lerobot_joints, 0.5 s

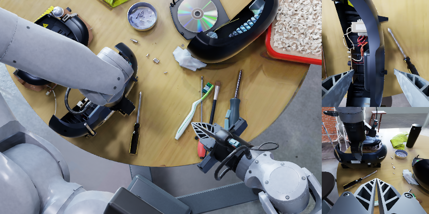R joints -55 -24 24 -130 48 21 20, 273 25 211, 15 85 -50, 98 -18 0, 0. L joints 146 31 -110 -134 -146 21 53, 229 248 102, 1 11 -99, -10 -99 -11, 68. Camera 105 10 1080, 18 12 -98, 54 -84 0
{"right_j1.pos": -54.6, "right_j2.pos": -23.9, "right_j3.pos": 24.2, "right_j4.pos": -130.3, "right_j5.pos": 47.8, "right_j6.pos": 21.2, "right_j7.pos": 19.6, "right_grip.pos": 0, "left_j1.pos": 145.7, "left_j2.pos": 30.6, "left_j3.pos": -110.0, "left_j4.pos": -133.6, "left_j5.pos": -146.4, "left_j6.pos": 20.6, "left_j7.pos": 53.3, "left_grip.pos": 83}

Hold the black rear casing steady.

{"right_j1.pos": -54.6, "right_j2.pos": -23.9, "right_j3.pos": 24.2, "right_j4.pos": -130.3, "right_j5.pos": 47.8, "right_j6.pos": 21.2, "right_j7.pos": 19.6, "right_grip.pos": 0, "left_j1.pos": 143.6, "left_j2.pos": 28.1, "left_j3.pos": -109.0, "left_j4.pos": -133.0, "left_j5.pos": -146.1, "left_j6.pos": 22.8, "left_j7.pos": 51.7, "left_grip.pos": 83}
